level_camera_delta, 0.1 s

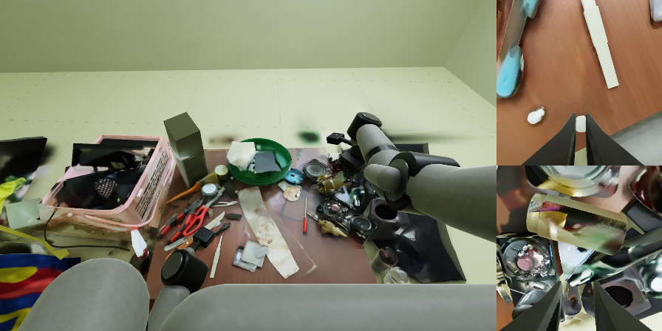R 333 606 545, -3 100 4, 76 0 65, 27. L -147 687 244, 11 98 19, 87 0 -49, 8. Base. Camera 726, 0 72 69, 100 0 0

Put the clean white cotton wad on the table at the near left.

R500500500500500500499 L499508498500500500496
